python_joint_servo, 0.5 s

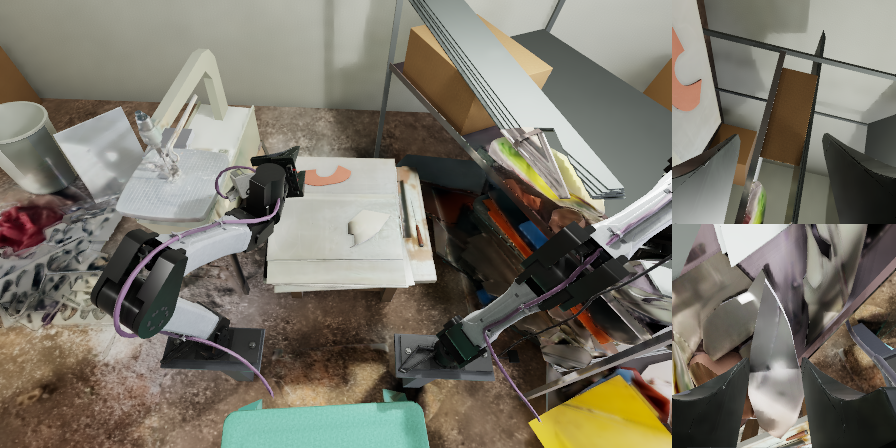R joints -57 106 121 -90 21 58, 165 -591 258, -17 -41 -90, -88 47 -5, 43. L joints -28 80 38 26 -25 -107, 400 101 199, 96 -4 -26, 27 16 95, 69. Camera -173 2 879, 51 0 -86, 3 -100 2
right.servo_j([-1.002, 1.848, 2.118, -1.567, 0.367, 1.015])
right.gripper.move(0.043)
left.servo_j([-0.490, 1.403, 0.664, 0.449, -0.430, -1.869])
left.gripper.move(0.069)

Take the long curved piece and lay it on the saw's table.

right.servo_j([-0.854, 1.638, 2.071, -1.548, 0.396, 0.789])
right.gripper.move(0.000)
